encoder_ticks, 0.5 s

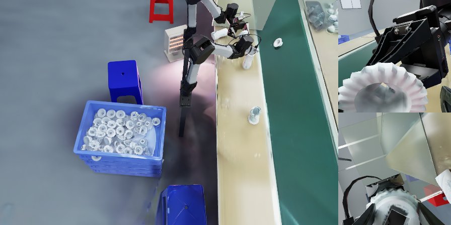R joints 27 95 61 15 -42 92, 363 64 236, 32 92 -24, -32 -14 -94, 39. L joints -2 85 35 49 65 0, 342 87 237, 40 -92 0, -92 -40 1, 92. Camera -53 -1111 1389, -3 46 -89, 100 7 0
2356,3129,2743,2215,1568,3092,39,2026,3015,2448,2611,2785,2047,92

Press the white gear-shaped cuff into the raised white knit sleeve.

2356,3128,2743,2212,1568,3090,0,2027,3029,2463,2612,2779,2047,30
